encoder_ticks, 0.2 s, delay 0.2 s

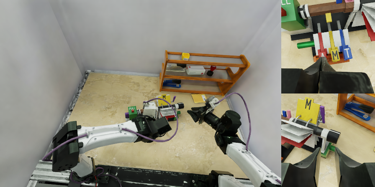R joints 2 63 25 26 -39 -7, 328 -203 182, 77 62 -15, 63 -78 -1, 27. L joints -66 92 70 -45 -44 -59, 234 38 144, 74 6 -67, 8 -100 0, 0. Camera -83 53 819, 62 4 -79, 8 -100 2
2074,2763,2335,2347,1601,1973,27,1299,3092,2840,1532,1547,1376,0

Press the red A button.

1981,2791,2422,2194,1397,1872,28,1290,3099,2809,1561,1543,1367,0
